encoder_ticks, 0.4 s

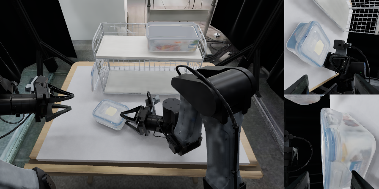R joints 26 118 20 84 -46 77, 264 35 50, 29 94 -17, 1 -18 -98, 48. L joints 32 84 52 -66 63 9, 259 214 148, 42 -79 -45, 21 -39 90, 54. Camera -72 -27 565, 66 1 -75, 1 -100 0
2348,3393,2273,3009,1530,2919,48,2414,3005,2640,1294,2768,2153,54

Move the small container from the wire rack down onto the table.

2302,3340,2218,2955,1471,2900,49,2411,3004,2631,1301,2770,2148,54
